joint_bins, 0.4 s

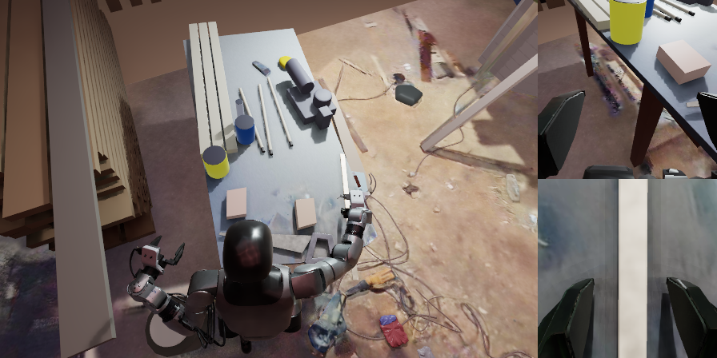R joints -44 -51 -6 39 11 58 42, 317 -377 18, 49 -1 -87, -6 -100 -2, 50. L joints 12 19 78 -40 -23 50 -81, 156 289 154, 91 -32 -27, -32 -95 5, 82. Camera -111 -23 1073, 48 -2 -88, -2 -100 1

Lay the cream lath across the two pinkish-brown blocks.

128 131 128 133 127 123 126 154 128 128 128 128 128 128 128 255
